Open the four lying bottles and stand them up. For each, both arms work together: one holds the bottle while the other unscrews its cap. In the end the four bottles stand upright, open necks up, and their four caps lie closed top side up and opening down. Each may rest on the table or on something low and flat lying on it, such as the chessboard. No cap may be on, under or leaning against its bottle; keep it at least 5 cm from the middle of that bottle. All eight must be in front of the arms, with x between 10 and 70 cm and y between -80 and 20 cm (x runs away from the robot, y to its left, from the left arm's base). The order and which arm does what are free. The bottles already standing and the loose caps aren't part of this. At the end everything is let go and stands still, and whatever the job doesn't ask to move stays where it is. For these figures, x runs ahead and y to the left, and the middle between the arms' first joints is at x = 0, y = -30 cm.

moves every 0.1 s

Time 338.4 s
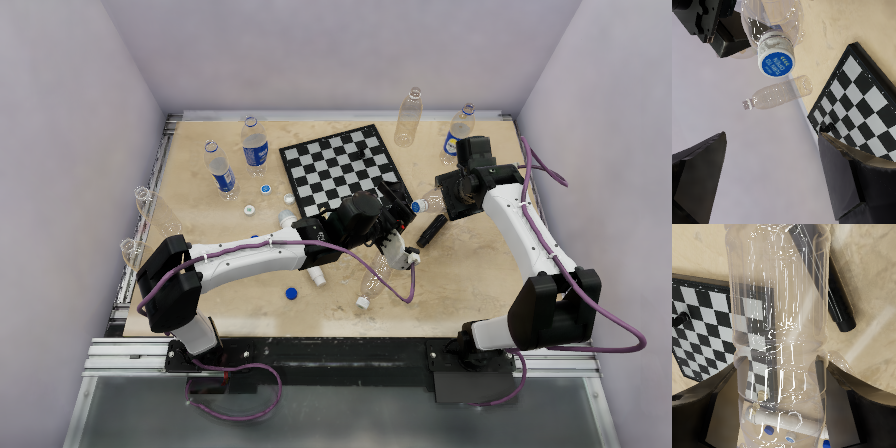C562 R561703376511588547531542415054 L528685364571543555463590476077

R492499502501498503490 L509508495499503498500
R492499502501498503490 L508507496500502497500
R492499502501498503490 L508507496500502497500
R492499502501498503490 L508507496500502498500
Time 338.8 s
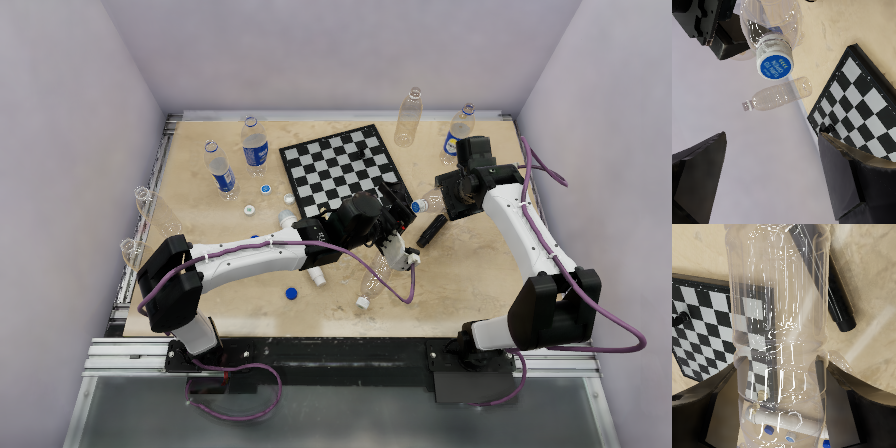C562 R561703376511588547531542415054 L529685364572543555464590477077

R492499502501498503490 L507507496499502498500
R493499502501498502490 L507507496
R494499501 L507507496499502498500
R496500501 L507507496
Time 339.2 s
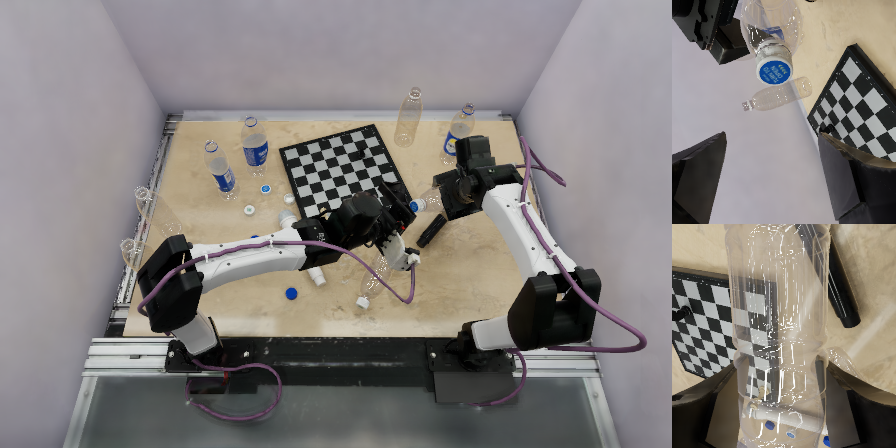C562 R559703377509587548532543415054 L529685364572543555464590477077

R498500501 L507507496
L507506496
L505505497
L503501498
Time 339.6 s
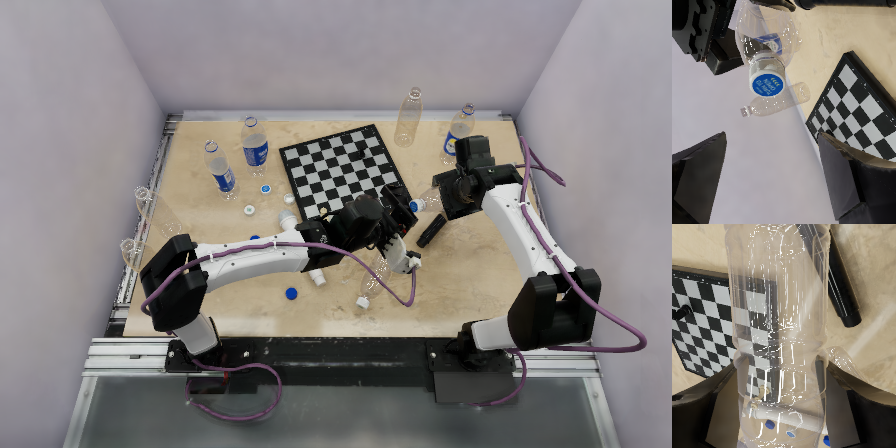C562 R559703377508587548532543416054 L530687363573543553463590477077

hold
hold
hold
hold
L506503498500501500500
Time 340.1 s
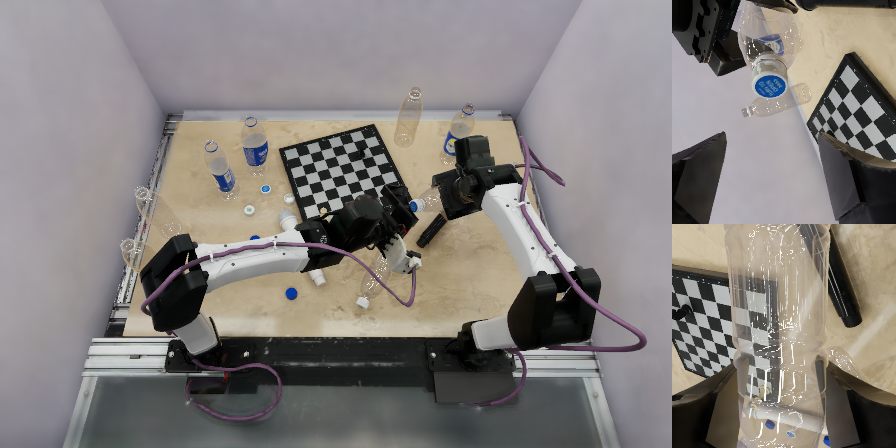C562 R559703377508587548532543416054 L530687363573543553464590477077

R500500499 L512506497499502501500
L523509496499503502500
L532508498499503502500
L532500504
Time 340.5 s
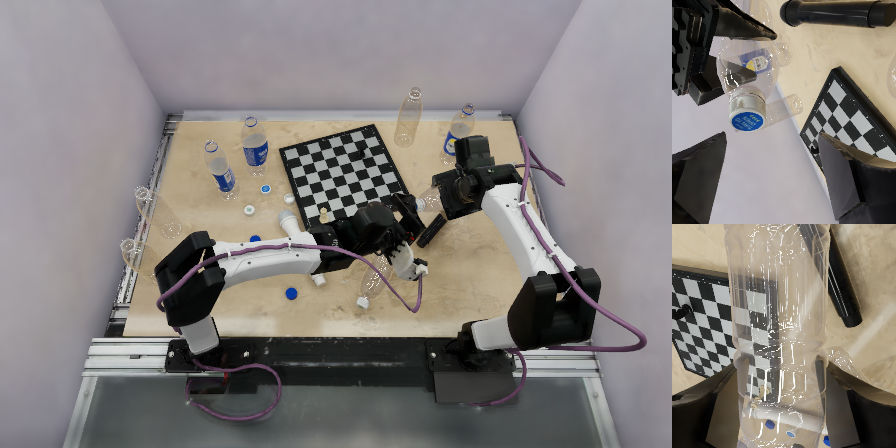C562 R559703377508587548532543416054 L537694361573547550460588477077

L528493509
L516490509
L509488508
L505486506501499498460
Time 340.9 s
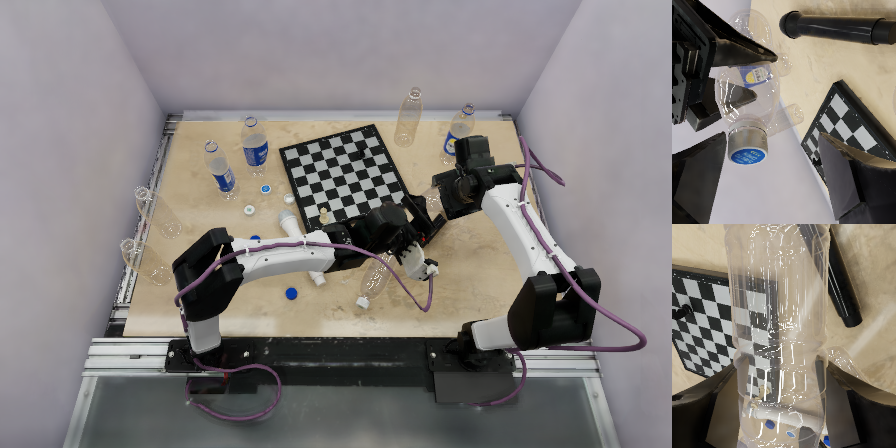C562 R559703377508587548532543416054 L541696362573547549459588476071

L504483505501499497460
L504483505501499497460
L501493504500499500461
L500494503500499500466
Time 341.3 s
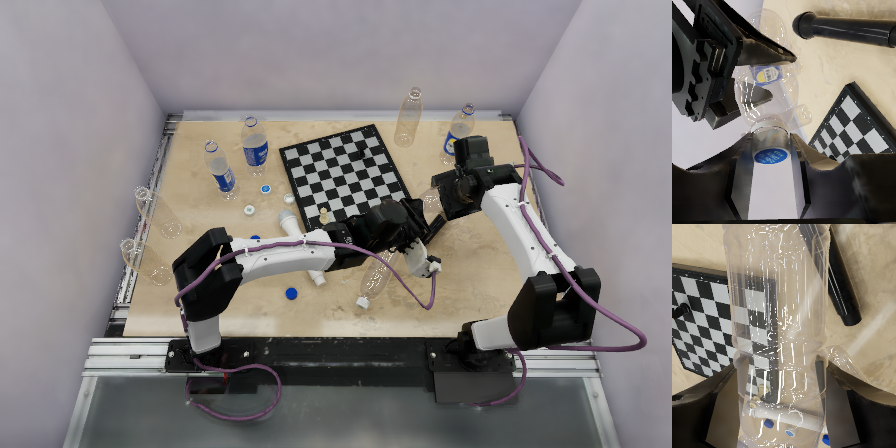C562 R559703377508588548532543416054 L542692363575544550462590478029

R502500501 L499497503500499501472
R502500501 L499496503500499501472
L499497503500499501472
L499497503
L499497503
L499497503
L499497503
L499496503481489490490
L499495503463479478490
L499495503447470467490
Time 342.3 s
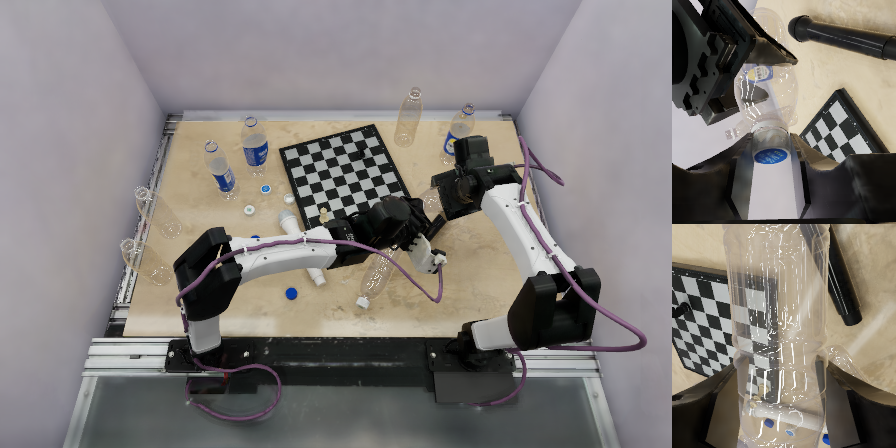C562 R559703377508588548532543416054 L542692363574545550468589467029

L499495503439465460490
L499496502435463457490
L499497501432462455490
R502501499 L499499501431461455490
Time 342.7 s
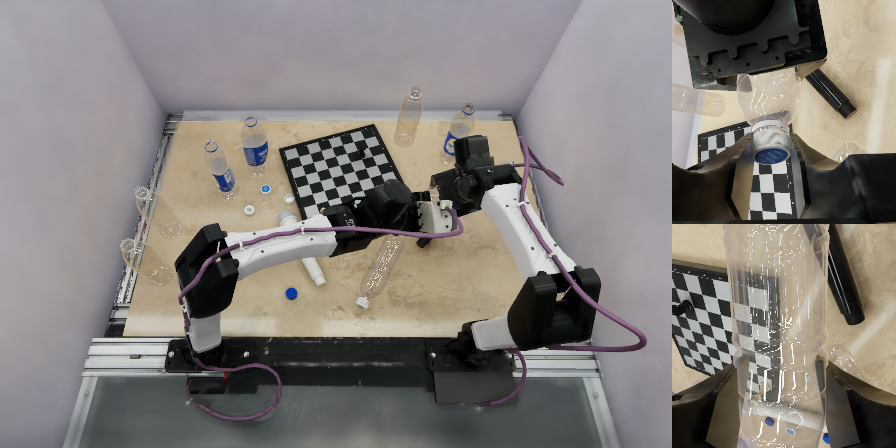C562 R558703377507587548533544416054 L543690363574544550524552418029

R502501498 L498499500430461455490
R502501498 L498501499430462456490
R501501498 L498502499430462456490
R499501497 L495499496448472468490
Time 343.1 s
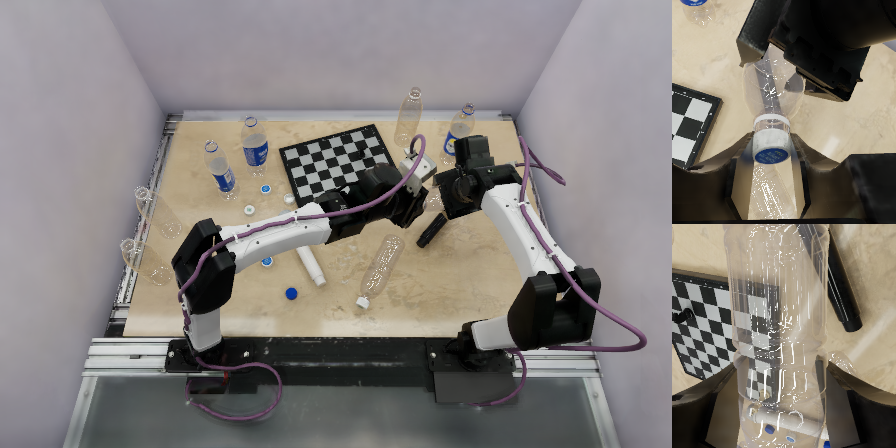C562 R560703378510587549532544416054 L542690364574544550562481424029

R496501497 L492497492466483480490
R496501496498499502490 L488495487483492490490
R496501496498499502490 L482492485491496495490
R496501496 L480490485495499497490
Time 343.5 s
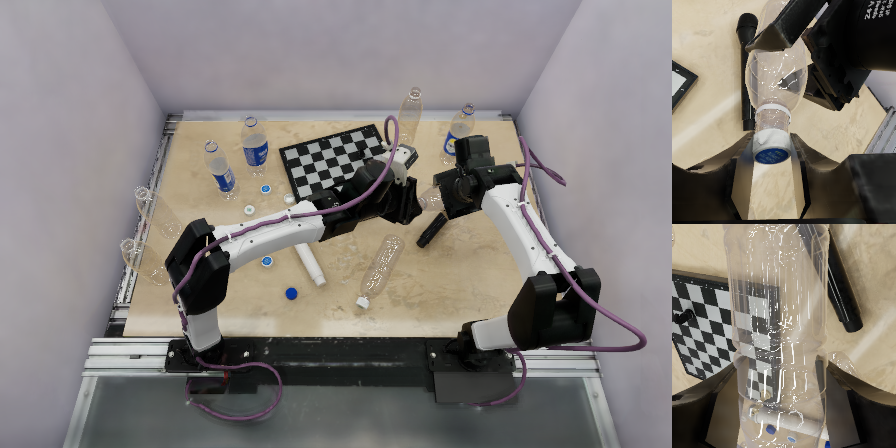C562 R560703378510587549532544416054 L540689363574545550567459438029

R496501496 L481489487497499498490
R497501496 L486489492
R497501496 L490490495
R497501496 L492493497
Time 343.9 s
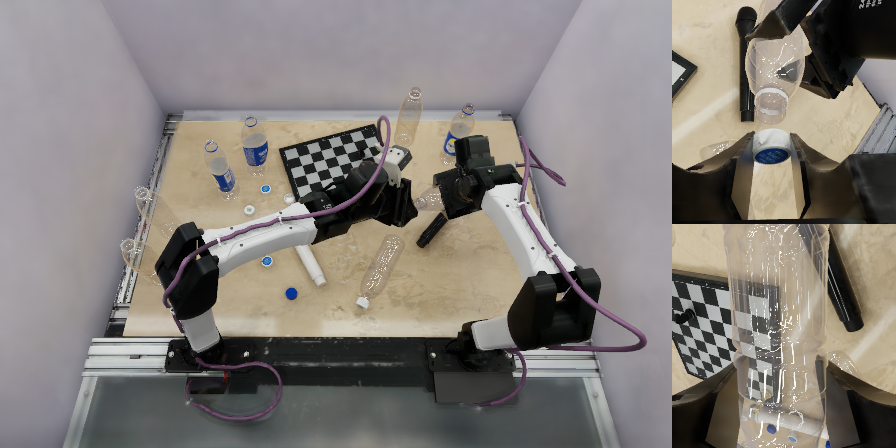C562 R560703378510587549532544416054 L538688361574545550567457439029

R497501496 L493495497
R497501496 L493495497
R497501496 L493495497
R498501497 L493494497
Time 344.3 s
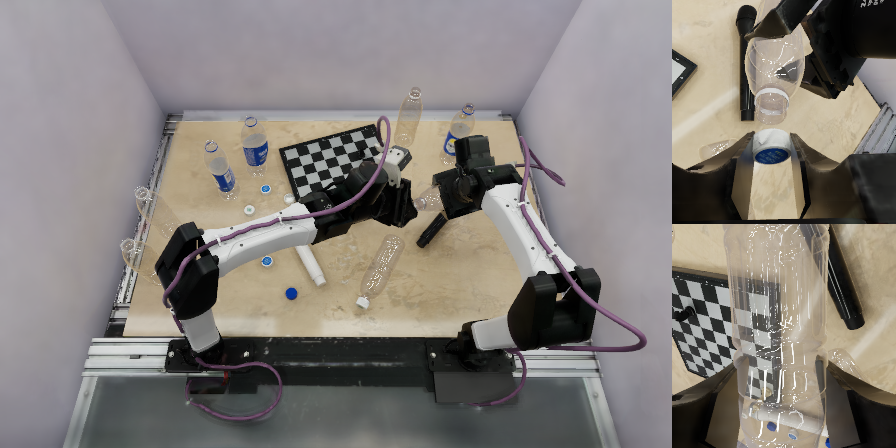C562 R559703378509587549532544416054 L538688361574545550567457439029

R499501497 L493494498
R499501497 L493493498
R500501497 L493493498
R500501497 L493493498
R500501497 L493493498
R500501497 L493493498
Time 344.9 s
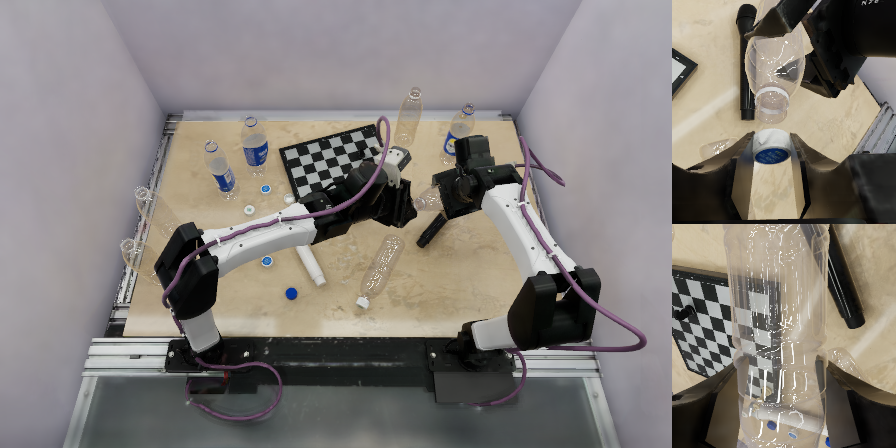C562 R559703378508587549532544416054 L537688360574546550567457439029

R500501497 L494493498
R500501497 L497494498
R500501497 L499497499
hold
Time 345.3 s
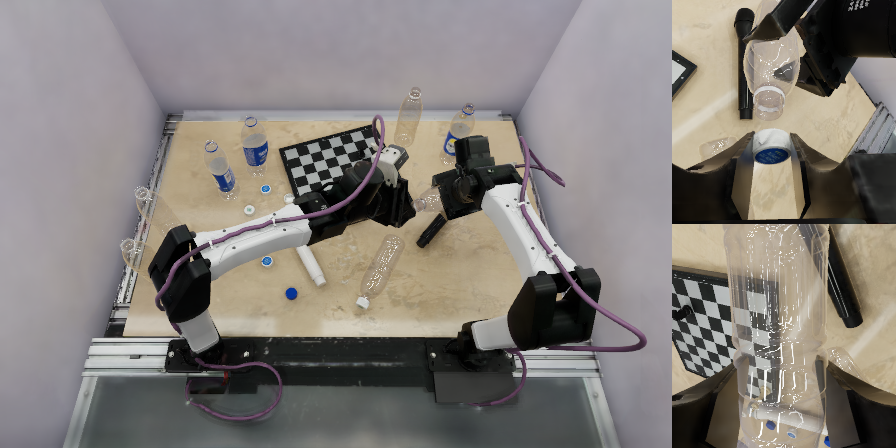C562 R559703377508587548532543416054 L536686359575544550566457439029

L500504501
L500503501
L501503501
L501502500
L501502500
L501502501
L501502501
L501502501
R496498504498500504490 L494502498499500502490
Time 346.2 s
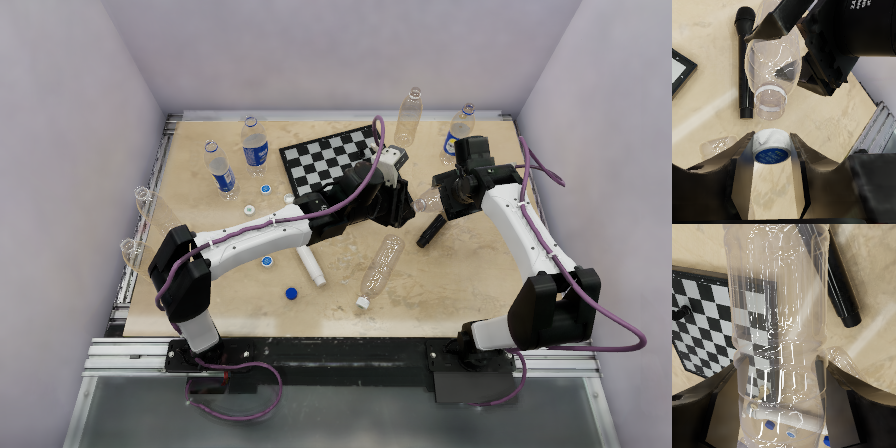C562 R559703377508588548532543415054 L536686359575544550566457439029

R492497507496501507490 L487501496498500504490
R478495517491502517490 L468504490495499508490
R466494526487503525490 L452505486492498511490
R447496531480503536490 L432513483488496516490
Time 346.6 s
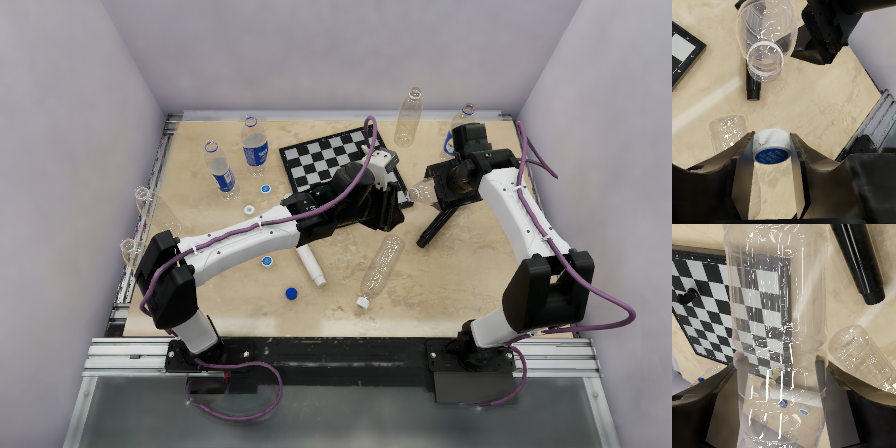C562 R552701382495591541526541413054 L527686356572551548569458441029

R435497529475502542490 L420520482486495520490
R421497523471501547490 L414533481484495523490
R413496518469499549490 L412543479482496525490
R414500511467498547490 L412550478481497526490
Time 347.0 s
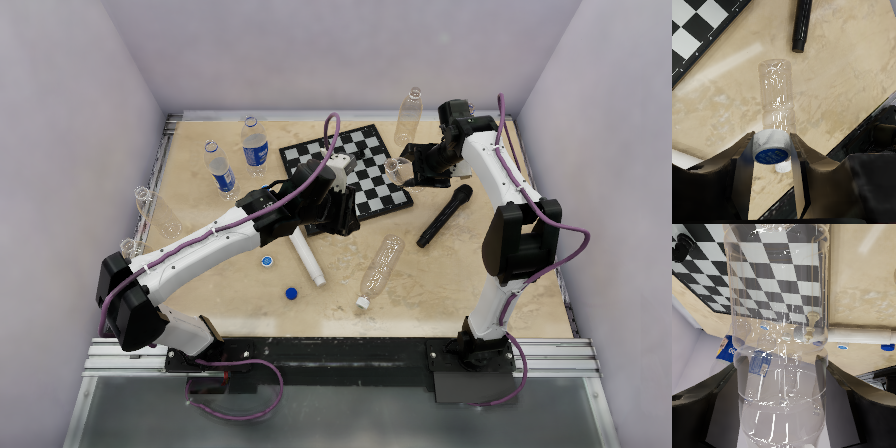C562 R532702393459589520510526404054 L502690351558567545580463453029

R416502506467496546490 L412551478481497526490
R433509501471496539490 L413551477481498525490
R450513499475497532490 L413549477481498525490
R470514498483499523490 L415548477481498524490
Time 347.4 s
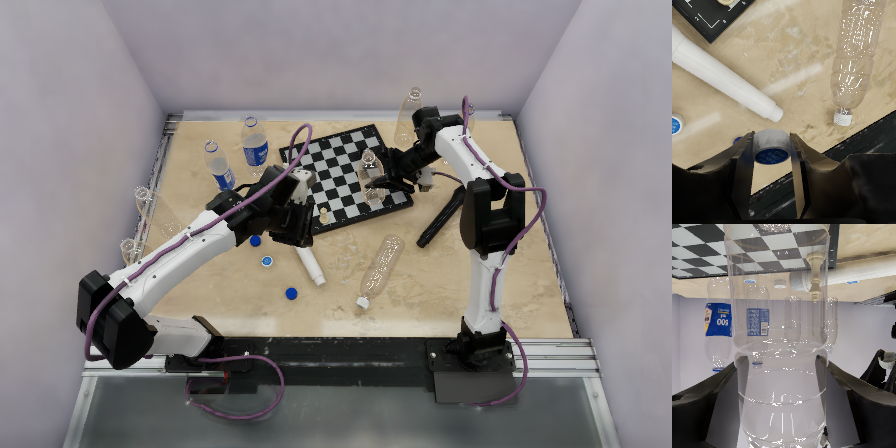C562 R514708394433574496508502400054 L476703347539585536590474465029

R481513501491500516490 L416548476480499524490
R488512501496500511490 L418550475479499523490
R491515499496499508490 L420551475478499523490
R493514498496499506490 L427554476478500521490
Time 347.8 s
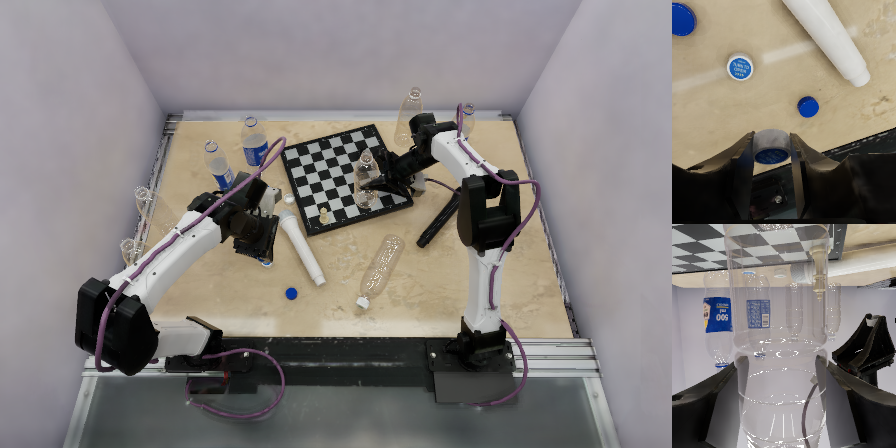C562 R511711395427568495508501400054 L452717341519596522596486476029

R493512498496499505490 L433556477478501521490
R494510496495499504535 L447557480479502518490
R494508496495499504535 L459554484483503515490
R497507496495499504532 L475544493490504510490
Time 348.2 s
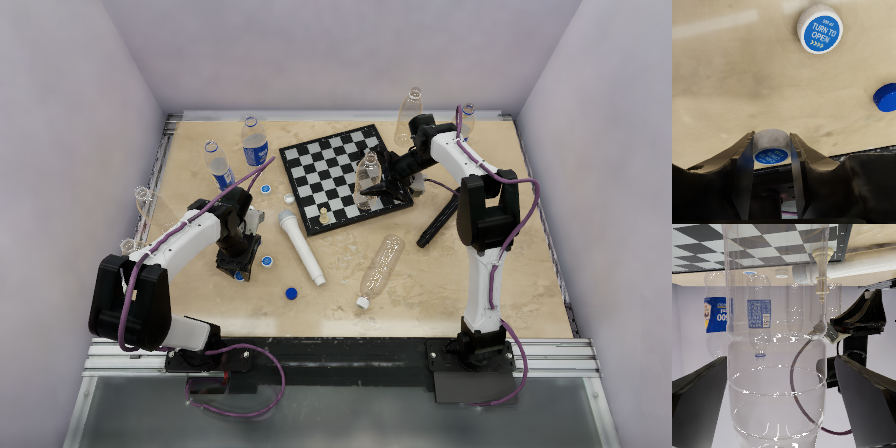C562 R511712395427568495508502400087 L437733335505600502598495481029

R499507496495499504500 L484536498495504507490
R508505497495499503500 L491527502498503505490
R518504498495499503500 L493521502498502504490
R531501496496499499500 L493515500498502503490
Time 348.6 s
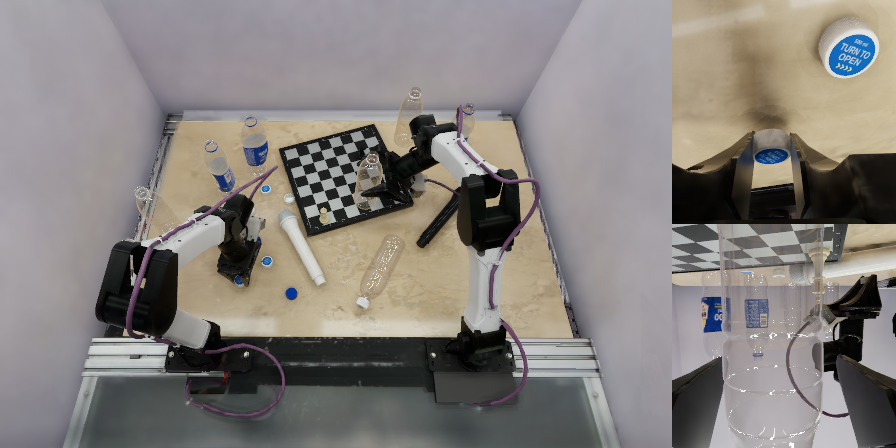C562 R512712394426568494509501400088 L436739335503600501598497479029

R541498495499499495500 L493511498497502503490
R545498485504497485500 L493507496496502503525
R543498474509494474500 L493504495496501503525
R534496456514489464500 L493494495495501504524
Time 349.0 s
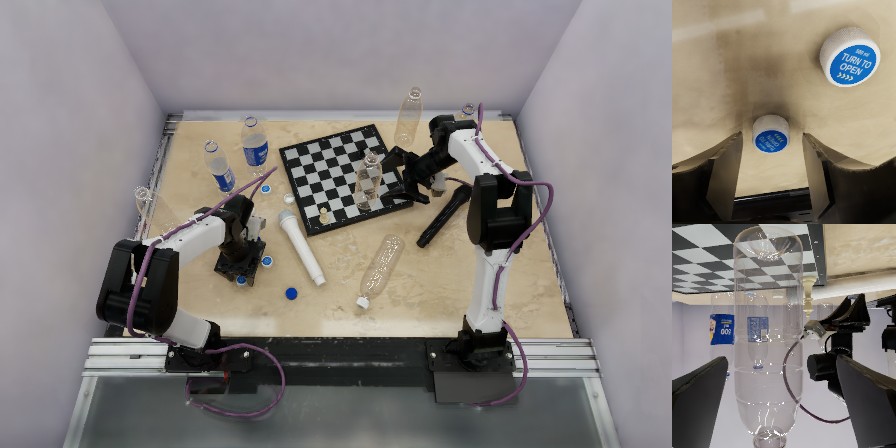C562 R526713392437577497510504401088 L436741336503600503598497479051

R529494444518485457500 L493485495495501504500
R518499435519481454500 L494468495495501504500
R511506433519477452500 L494452498496501503500
R506513435519476452500 L494449498497501503500
